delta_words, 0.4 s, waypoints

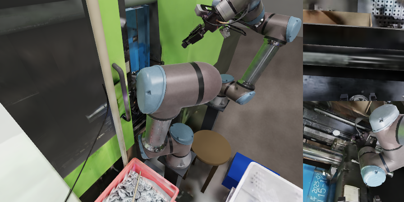R 154 261 722, -68 71 18, -25 0 -97, 38. L -94 734 755, -17 97 15, -58 2 -82, 29. Camera 780, 0 64 76, 100 0 0

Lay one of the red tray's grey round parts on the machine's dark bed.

R right 0 tipaway 0 open 1 L left 1 down 20 near 1 tipaway 0 close 28
